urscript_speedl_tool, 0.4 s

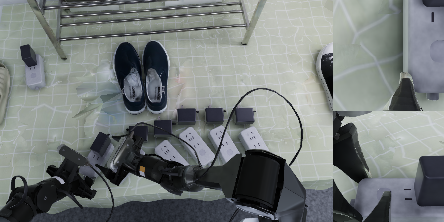R -164 789 207, -81 42 41, 45 0 89, 83. L -234 821 150, 22 90 38, 87 -1 -49, 50. Camera 854, 0 92 39, 100 0 0

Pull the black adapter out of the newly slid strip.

speedl(in_tool([-0.007, -0.003, 0.027, -0.01, 0.00, 0.00]), a=5) # right
rq_move(44) # right
speedl(in_tool([0.000, 0.000, 0.000, 0.00, 0.00, 0.00]), a=5) # left
rq_move(133) # left
